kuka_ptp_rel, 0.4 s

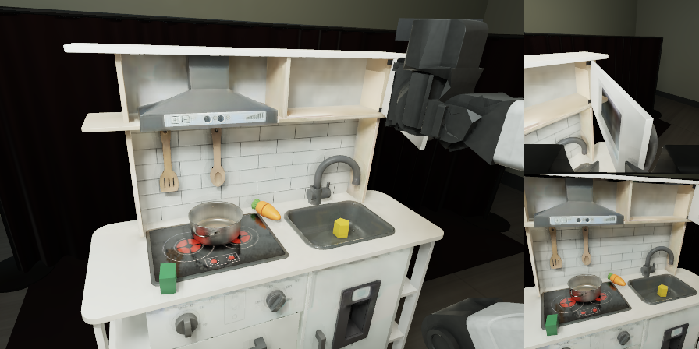R joints 4 42 41 1 48 0, 267 -107 311, 72 -69 0, -69 -72 1, 28. Camera -146 322 424, 86 -34 -39, -35 -94 4

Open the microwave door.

PTP_REL {A1 -3.24, A2 -1.12, A3 0.01, A4 -1.58, A5 -2.19, A6 0.22}
GRIP(28.1)
